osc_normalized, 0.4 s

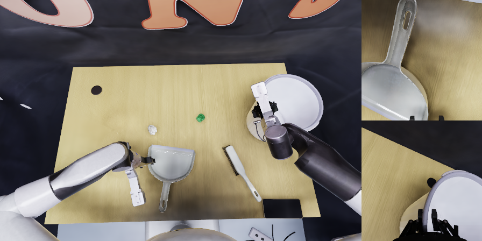R 517 -321 251, 77 -17 -62, 15 -89 43, 16. L 324 150 83, 4 -17 -99, -23 96 -17, 43. Camera 187 4 982, 35 -1 -94, -3 -100 0

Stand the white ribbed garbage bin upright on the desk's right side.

[0.002, -0.005, 0.000, -0.007, -0.004, -0.003, -0.51, 0.012, -0.003, -0.073, 0.000, 0.000, 0.000, -0.21]
